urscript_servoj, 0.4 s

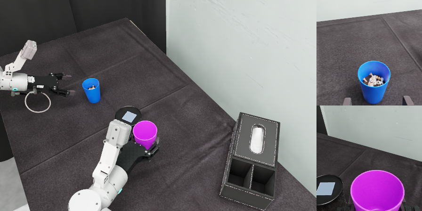R joints -1 39 -19 -112 34 17 3, 493 -113 161, 81 53 -25, 54 -84 0, 57. L joints 30 62 13 -126 -51 3 26, 389 252 102, 89 -15 -43, -17 -99 0, 72. Camera 311 -484 773, 33 56 -76, 86 -51 0
servoj([-0.0237, 0.6753, -0.3313, -1.9540, 0.5995, 0.2995, 0.0492]) # right
rq_move(53) # right
servoj([0.5307, 1.0750, 0.2309, -2.2016, -0.8853, 0.0518, 0.4565]) # left
rq_move(1) # left

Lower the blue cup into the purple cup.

servoj([0.0609, 0.6196, -0.4163, -1.9242, 0.5631, 0.3322, 0.0579]) # right
rq_move(113) # right
servoj([0.3600, 0.9832, 0.3235, -2.1030, -0.8587, 0.1213, 0.4120]) # left
rq_move(0) # left
